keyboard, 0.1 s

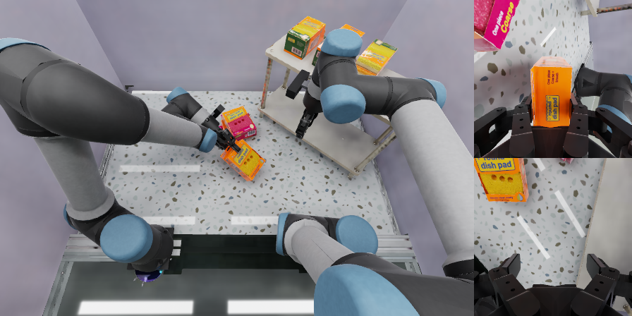R 222 589 437, 0 100 0, 55 0 84, 82. L -7 747 442, 72 49 -49, 41 -87 -28, 39. Camera 852, 0 88 48, 100 0 0

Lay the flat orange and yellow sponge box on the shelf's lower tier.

L> d3 w2 q1 j1 x1
